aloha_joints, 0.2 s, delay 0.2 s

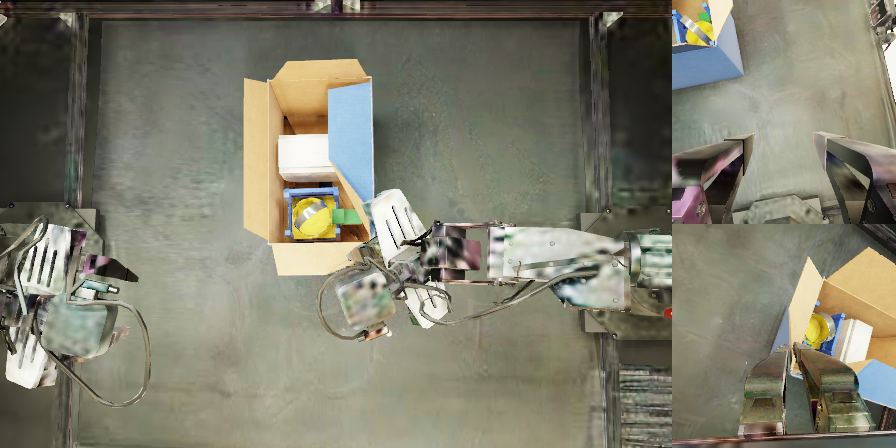R joints -3 -7 21 3 39 -33, 9 -27 203, -1 59 -81, 87 40 29, 3. L joints -12 -43 35 1 68 -2, -43 235 259, -8 -47 -88, -99 17 -1, 50. Camera -11 -10 848, 10 1 -99, 1 -100 -1
[-0.204, -0.745, 0.613, 0.011, 1.193, -0.032, 0.95, -0.044, -0.125, 0.373, 0.046, 0.675, -0.581, 0.05]

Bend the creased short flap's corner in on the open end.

[-0.204, -0.745, 0.613, 0.011, 1.193, -0.032, 0.96, -0.173, 0.055, 0.104, 0.336, 1.084, -0.940, 0.00]
